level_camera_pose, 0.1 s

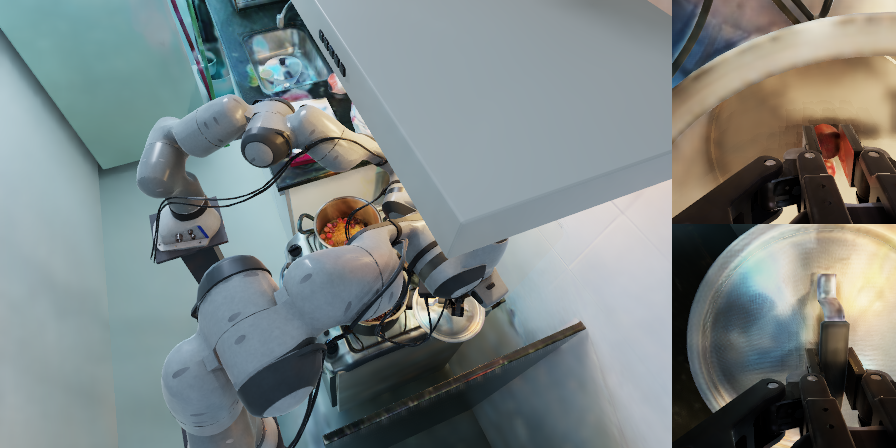R 274 968 407, 0 100 0, 18 0 98, 17. L 248 1168 638, -1 100 -1, 41 1 91, 17. Camera 1223, -1 83 56, 100 1 0
R569742352500600500518500598017 L562792409499600499541501591017

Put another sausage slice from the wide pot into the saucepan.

R569742352500600500518500598000 L562795409499600500542500591025
